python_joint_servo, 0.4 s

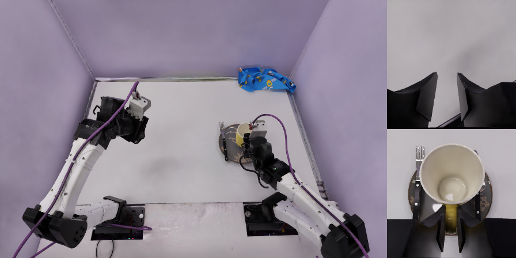R joints 27 48 26 -10 23 12, 269 -232 122, 88 1 -48, 3 -100 3, 15. L joints -17 66 73 -57 10 13, 262 208 234, 55 -36 -76, -54 -84 0, 30. Camera -152 15 936, 52 -2 -85, -2 -100 1
right.servo_j([0.471, 0.832, 0.448, -0.170, 0.402, 0.203])
right.gripper.move(0.015)
left.servo_j([-0.299, 1.152, 1.266, -0.997, 0.183, 0.223])
left.gripper.move(0.030)

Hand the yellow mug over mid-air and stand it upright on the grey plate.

right.servo_j([0.477, 0.837, 0.449, -0.109, 0.433, 0.215])
right.gripper.move(0.000)
left.servo_j([-0.290, 1.158, 1.251, -1.005, 0.185, 0.234])
